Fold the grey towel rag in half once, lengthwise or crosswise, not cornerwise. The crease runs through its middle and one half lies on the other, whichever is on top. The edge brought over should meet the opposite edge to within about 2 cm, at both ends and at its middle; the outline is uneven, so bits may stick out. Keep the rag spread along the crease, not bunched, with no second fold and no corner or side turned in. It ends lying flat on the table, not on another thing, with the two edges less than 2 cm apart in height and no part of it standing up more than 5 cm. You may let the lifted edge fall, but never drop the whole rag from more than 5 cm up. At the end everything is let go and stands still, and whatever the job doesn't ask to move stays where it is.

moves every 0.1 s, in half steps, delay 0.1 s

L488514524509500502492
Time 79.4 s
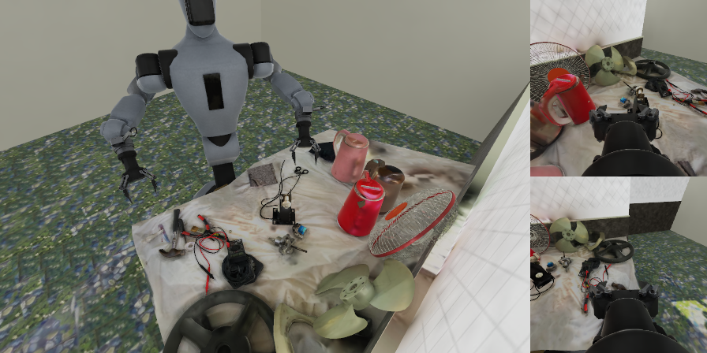C545 R385679403541559430413502451090e352632544 L544677448499560420400499501090e505625590

L479530550520498505492
L484522538516498504494e514452521
L483520536513500502486e523444521
L474534553522500504487
L470540561524500505491
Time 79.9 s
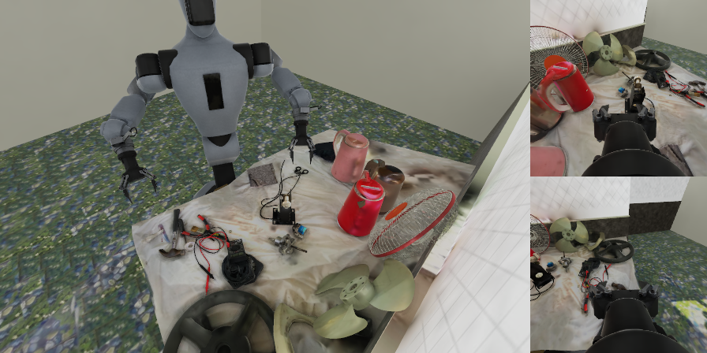C545 R385679403541559430413502451090e352632544 L540683457498570428400496499075e507616594

L478522538516500504500e520452513
L478526540516500504487e530446510
L471536552520500505487
L467542559525500507491
L478528538516500506500e536456502
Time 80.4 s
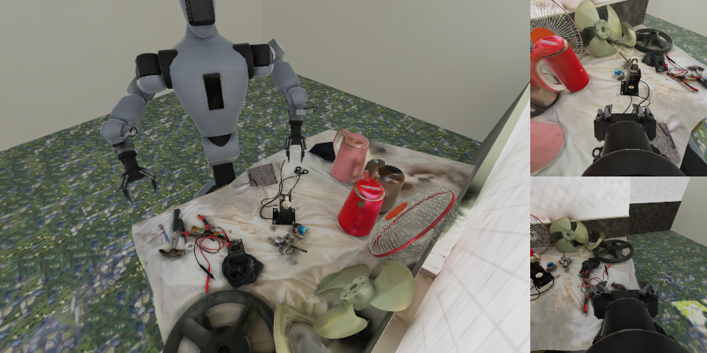C545 R385679403541559430413502451090e352632544 L534692470496581442400493497058e510605597

L479528535516500504487e548452499
L472540554522500504487
L467544558524500505491
L477528536516500504500e565450487
L474532539516502506487e571456479
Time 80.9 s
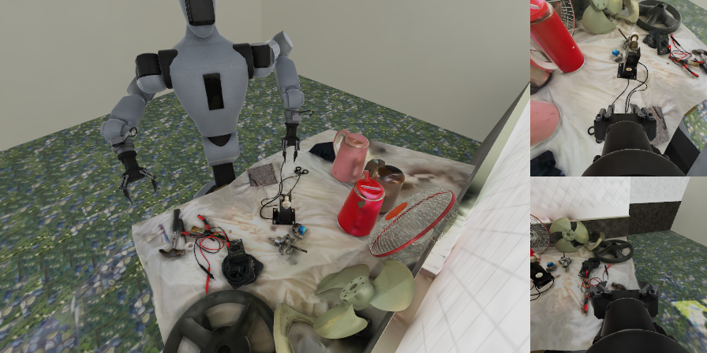C545 R385679403541559430413502451090e352632544 L529700480494589456401490494045e521596596

L473542550523500506487
L471550556525498507491
L478534538516500504500
L478538538518500503500e567488464
L473548545523500506500e585494448
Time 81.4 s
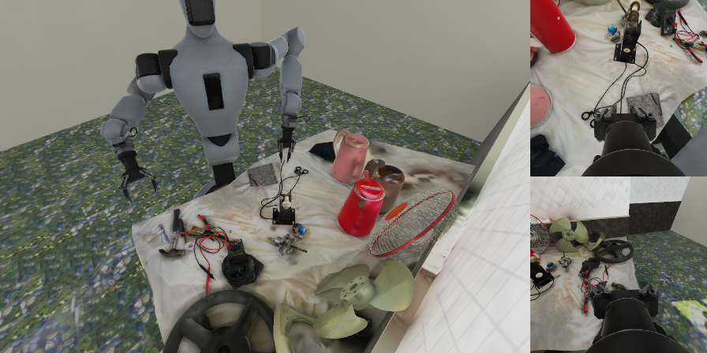C545 R385679403541559430413502451090e352632544 L524710490491595470401487490032e537590589

L471550550523502506500
L481536535516500504500
L482532524514498504500e554508457
L485532521513500502500e562506449
L490530522511502503500
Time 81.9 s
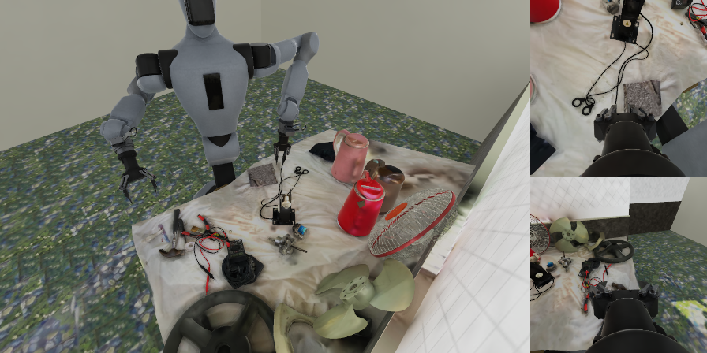C545 R385679403541559430413502451090e352632544 L518720499487598486402485487032e552591579

L490524517509500504500
L494520514509500502500e544502456
L492514509506500500500e553492445
L495512512
L493512512504500501500
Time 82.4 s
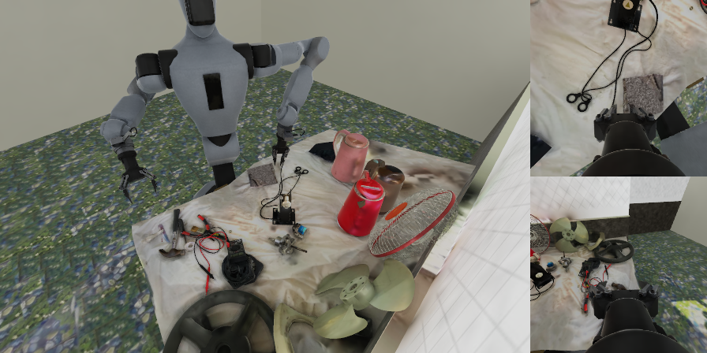C545 R385679403541559430413502451090e352632544 L516725502486599492402485486032e563592568

L496512509504500501500e538492452
L498510507504500501500e548486436
L498510513506502500500
L497508511
Le520492467
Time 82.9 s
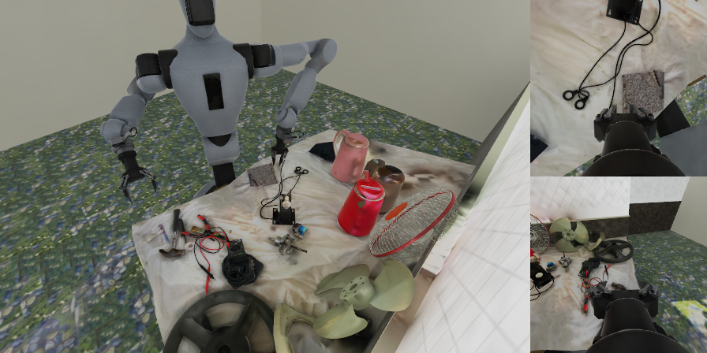C545 R385679403541559430413502451090e352632544 L515727504485599496402484485032e569591559

Le519490472
L500500506
L500500506
L499500504
hold
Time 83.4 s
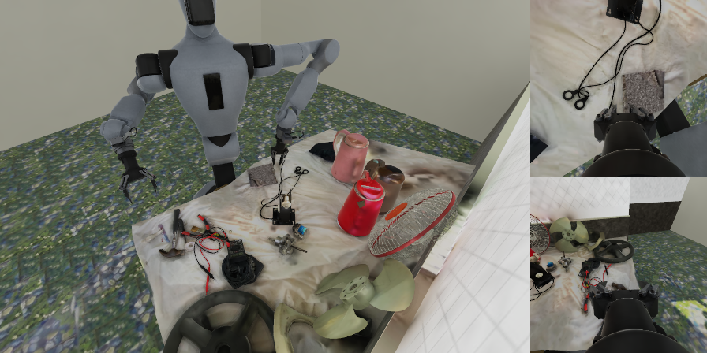C545 R385679403541559430413502451090e352632544 L515727504485599496402484485032e572591556

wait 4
L495512491
L491524484
L496524485e508530479
L495520491e503526489
L498518494
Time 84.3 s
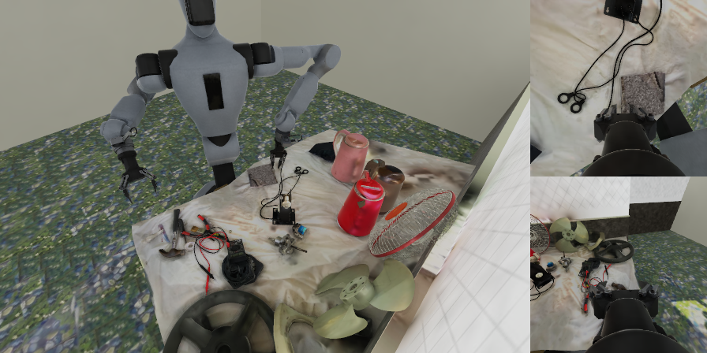C545 R385679403541559430413502451090e352632544 L513731502485599496402484485032e573595553

L496518495
L498514494
L499512496500498500500e505510488
L501510498e511504480
L502512499
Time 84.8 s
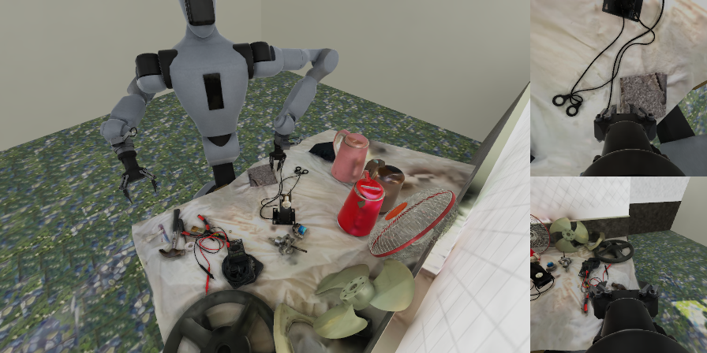C545 R385679403541559430413502451090e352632544 L512734501484599496403484484032e572600554

L499512498
L500508500
L502504499500500500469e507498488
L500502500500500500469e508496485
L500502500500500500480
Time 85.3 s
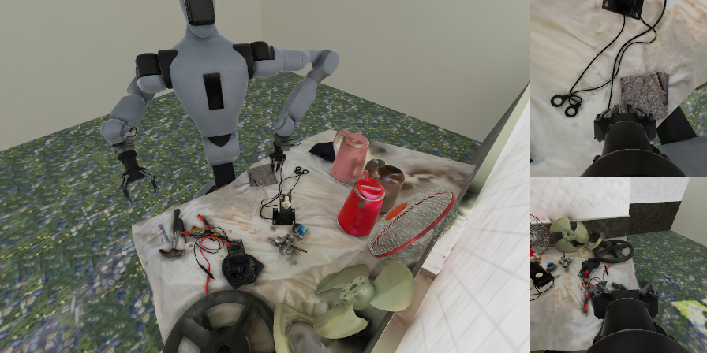C545 R385679403541559430413502451090e352632544 L512736501485599496403484484015e572601553

L500500500500500500493
L502500499500500500493
L500500500500500500493
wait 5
L499484498
L499466498
L486446496499500502493
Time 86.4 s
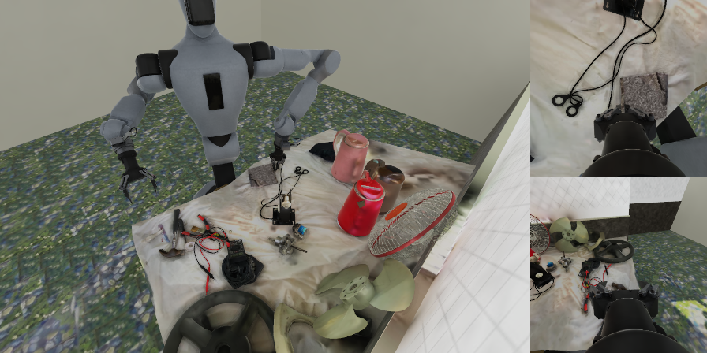C545 R385679403541559430413502451090e352632544 L513734501485599496403484484009e574599550

L474436497
L459438495499502504493
L446446495500504506493
L437456491
L432464488499500504493
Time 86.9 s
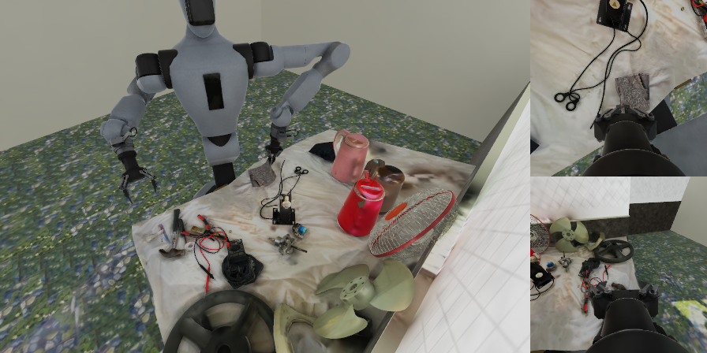C545 R385679403541559430413502451090e352632544 L505721500483598496403483484009e578590540

L425478480496498507493
L426490482497500505493
L452496487
L456502486e481550506
L460512491499500502493e482554497
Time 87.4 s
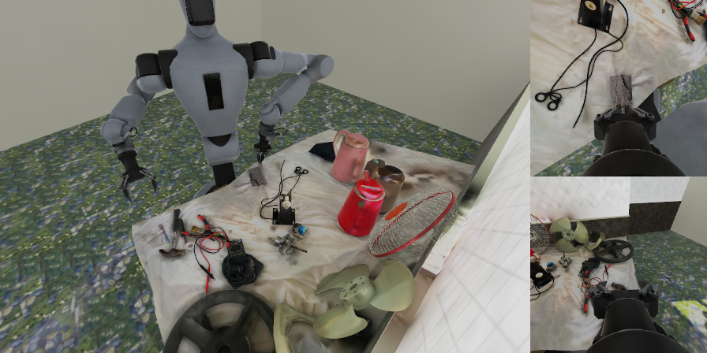C545 R385679403541559430413502451090e352632544 L490717497480598496403480484009e568608557

L456514492
L478510496
L482510495e500520485
L484514496e504520478
L485514498
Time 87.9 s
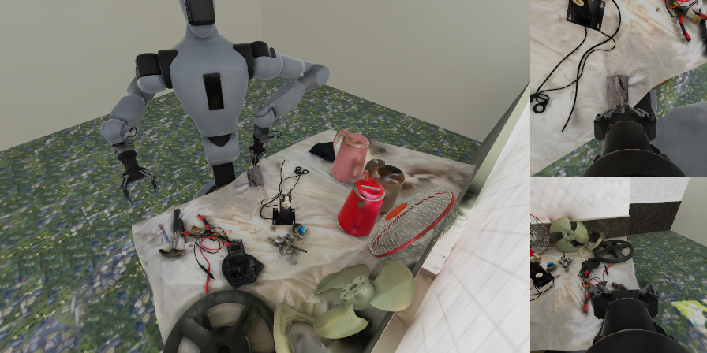C545 R385679403541559430413502451090e352632544 L483720496479598495404479484009e565618556

L487512498
L489510497499502502493
L491508496e509504481
L493508498e510506476
L491508498
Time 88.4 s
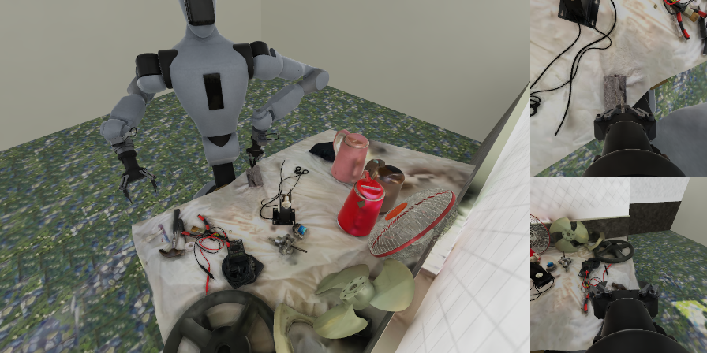C545 R385679403541559430413502451090e352632544 L480723495478597495404477485009e564622554

L492508500
L496504499
Le505500490
Le505498490
hold
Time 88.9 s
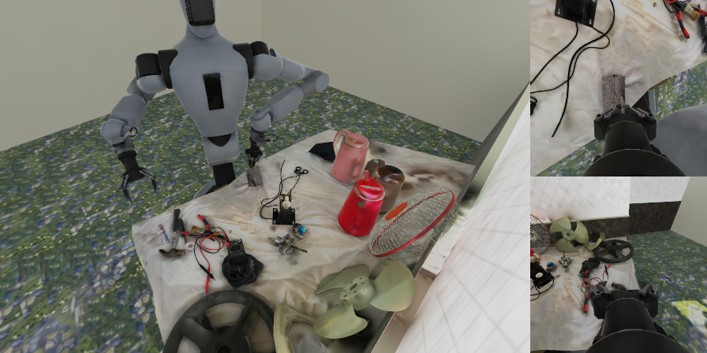C545 R385679403541559430413502451090e352632544 L479724495478597495404477485009e564624552

hold
hold
L494496500500500500517
L487492498500500500517
L491478498499500504529
L502466499498500509519
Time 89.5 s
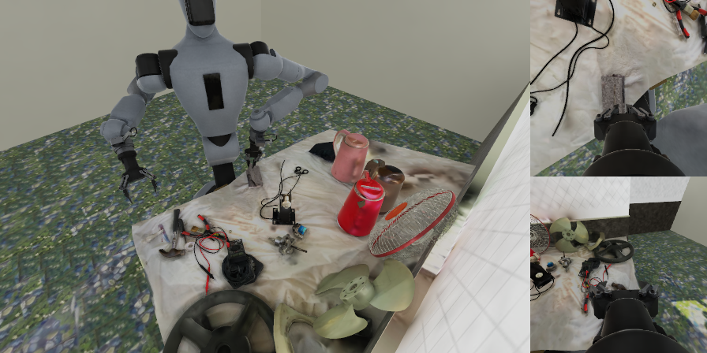C545 R385679403541559430413502451090e352632544 L478723495478597495404477485025e565622551

L528454502497500511540e566394460
L542446507498500515535e578346438
L558448506498502513540
L561454509496502514525
L551468510498502509514
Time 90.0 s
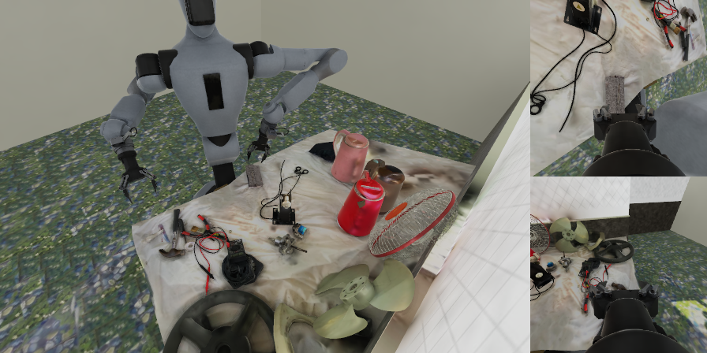C545 R385679403541559430413502451090e352632544 L486711496465593492408464485081e579593539

L541482513501502504500
L519492507
L510500505
hold
hold
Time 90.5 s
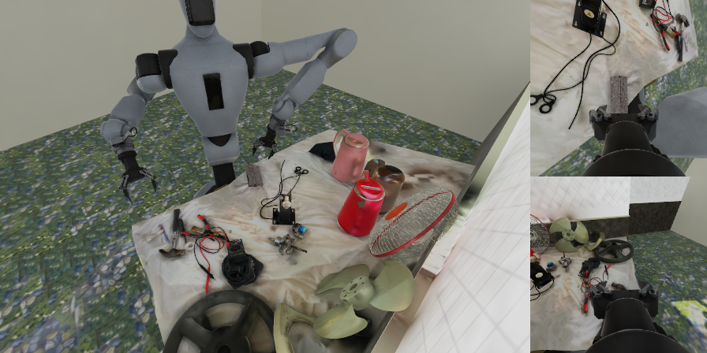C545 R385679403541559430413502451090e352632544 L492707497461592492409461486090e581573527

hold
hold
hold
hold
hold
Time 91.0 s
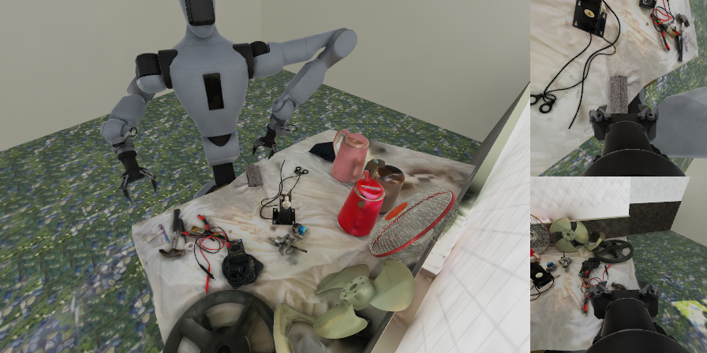C545 R385679403541559430413502451090e352632544 L492707497461592492409461486090e581573527

hold
hold
hold
hold
hold
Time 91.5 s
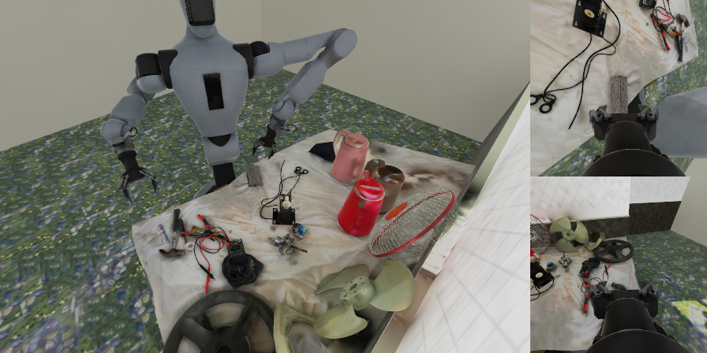C545 R385679403541559430413502451090e352632544 L492707497461592492409461486090e581573527

done
